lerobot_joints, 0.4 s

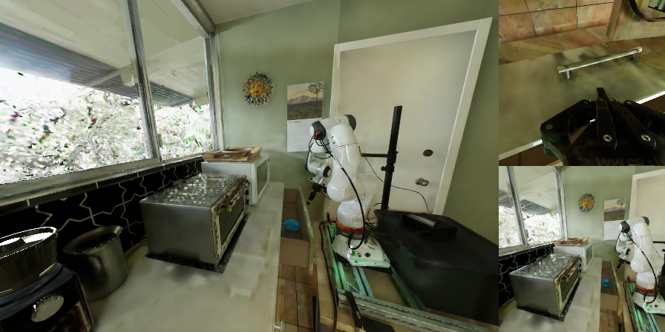R joints -48 17 -30 -136 47 123 -114, 176 -388 -55, 41 34 -85, -5 93 35, 0. Camera 209 772 480, 35 -91 -20, -93 -35 -4
{"j1.pos": -48.3, "j2.pos": 16.8, "j3.pos": -29.6, "j4.pos": -136.0, "j5.pos": 47.2, "j6.pos": 122.6, "j7.pos": -113.7, "grip.pos": 0}

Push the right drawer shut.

{"j1.pos": -49.2, "j2.pos": 18.2, "j3.pos": -28.9, "j4.pos": -134.9, "j5.pos": 47.2, "j6.pos": 122.9, "j7.pos": -114.5, "grip.pos": 0}
